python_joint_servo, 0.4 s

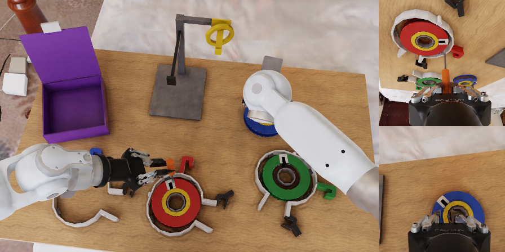R joints 23 65 -66 68 140 -30 58, 695 -136 147, 42 -5 -91, -10 -99 0, 24. L joints -27 -18 74 -120 110 -22 -13, 440 63 237, 37 -71 -60, 89 46 1, 17. Camera 151 -32 1072, 44 7 -90, 17 -99 0
right.servo_j([0.406, 1.127, -1.157, 1.185, 2.436, -0.531, 1.017])
right.gripper.move(0.024)
left.servo_j([-0.464, -0.317, 1.293, -2.099, 1.911, -0.388, -0.234])
left.gripper.move(0.017)

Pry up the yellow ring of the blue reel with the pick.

right.servo_j([0.425, 1.127, -1.189, 1.189, 2.456, -0.518, 1.000])
right.gripper.move(0.025)
left.servo_j([-0.445, -0.283, 1.277, -2.124, 1.927, -0.390, -0.246])
left.gripper.move(0.000)
